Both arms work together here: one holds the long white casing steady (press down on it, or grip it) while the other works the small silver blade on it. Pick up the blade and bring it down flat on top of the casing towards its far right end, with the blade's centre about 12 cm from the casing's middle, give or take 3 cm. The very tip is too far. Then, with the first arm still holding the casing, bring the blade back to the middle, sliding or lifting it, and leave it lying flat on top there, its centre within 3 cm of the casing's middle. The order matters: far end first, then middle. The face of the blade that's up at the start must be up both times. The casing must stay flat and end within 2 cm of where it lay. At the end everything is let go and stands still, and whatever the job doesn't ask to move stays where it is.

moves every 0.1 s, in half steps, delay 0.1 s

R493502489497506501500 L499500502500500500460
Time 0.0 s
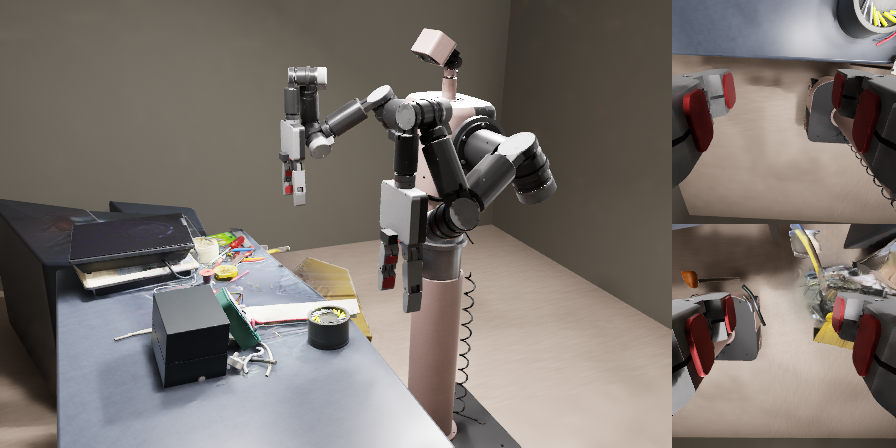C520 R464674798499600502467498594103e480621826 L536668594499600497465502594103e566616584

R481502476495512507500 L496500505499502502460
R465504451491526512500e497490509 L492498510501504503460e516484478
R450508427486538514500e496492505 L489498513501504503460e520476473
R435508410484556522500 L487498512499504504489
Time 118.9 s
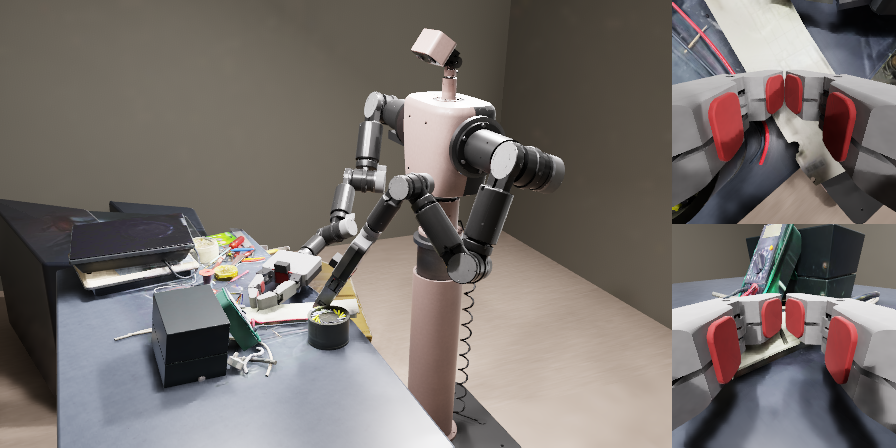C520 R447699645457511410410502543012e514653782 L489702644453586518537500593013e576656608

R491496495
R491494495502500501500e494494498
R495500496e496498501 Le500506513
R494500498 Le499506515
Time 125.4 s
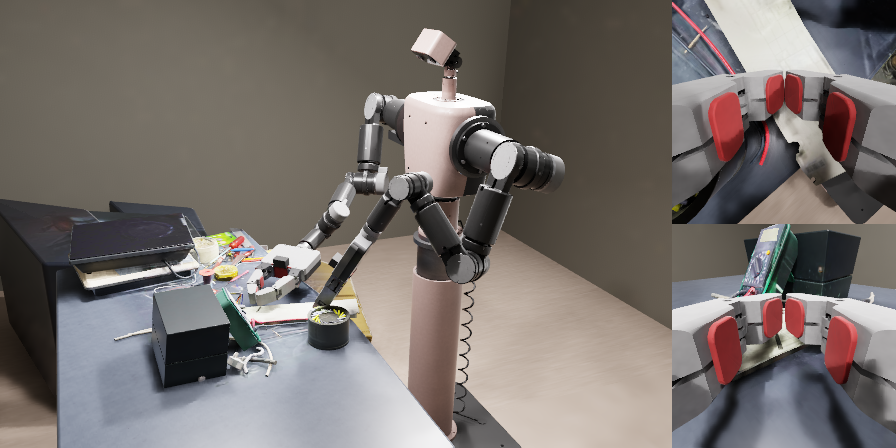C520 R446697647457513411410502543012e517658788 L489702644453586518537500593013e576657611

R501498504
R501500504502500501500
R501500504
R501500504e492500510
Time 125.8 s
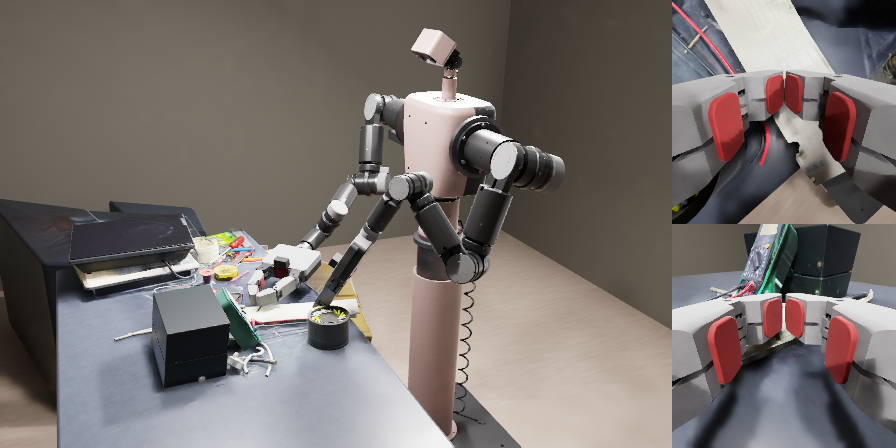C520 R446698649457514411410501543012e519660789 L489702644453586518537500593013e576657611

R501500504e485500512
R500502506
R501502504
R501502504500498500500
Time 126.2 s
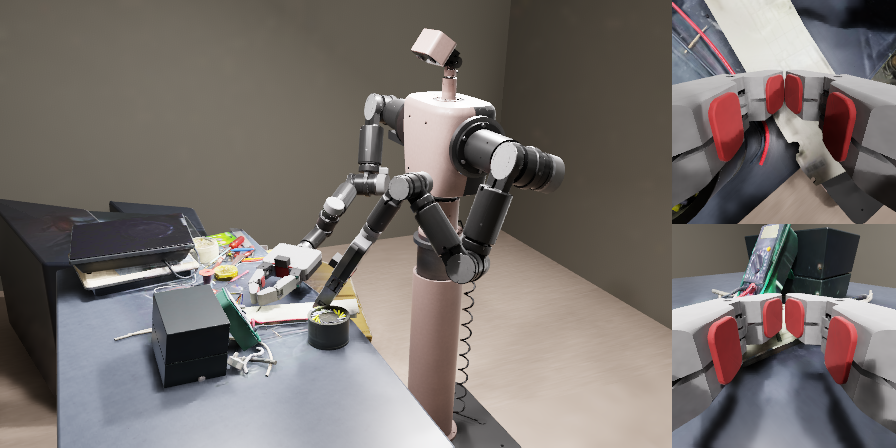C520 R447697649457514411410501543012e518660790 L489702644453586518537500593013e576657611

hold
R499502502e504502499
R500504500e503500499
R502506501
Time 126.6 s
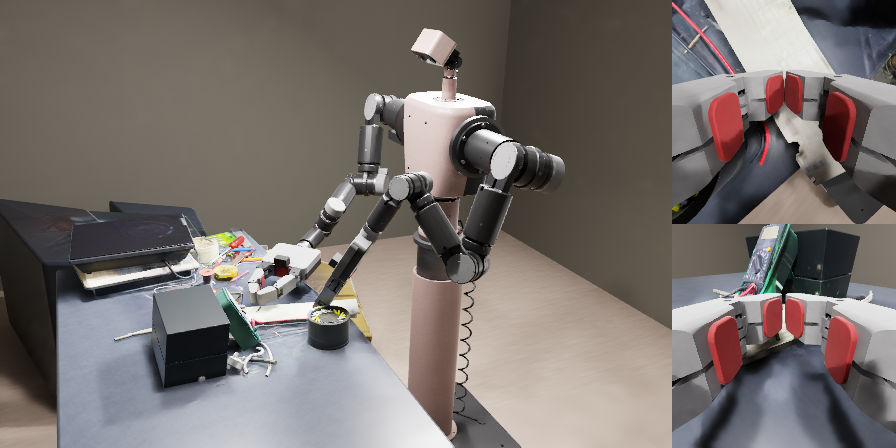C520 R447697650458514410409501542012e518660791 L489702644453586518537500593013e576657611

R502504501
R499506502
hold
R500504500
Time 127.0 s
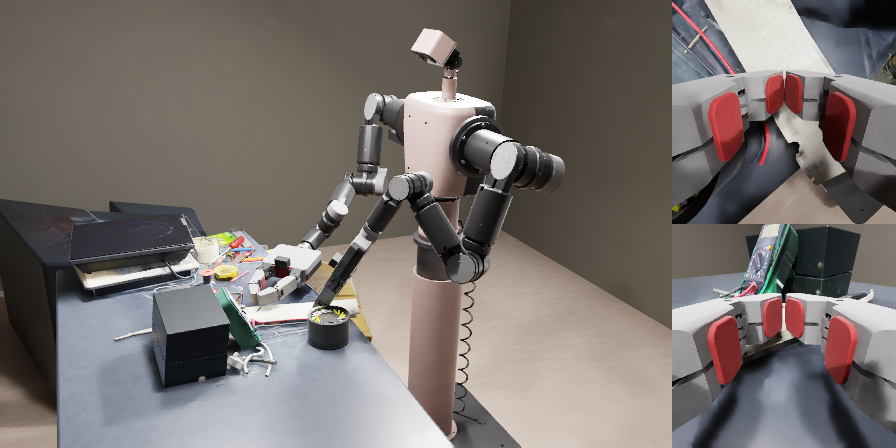C520 R447698650458513410409502542012e516660791 L489702644453586518537500593013e576657611

R500504500
hold
R501502498
R500504500
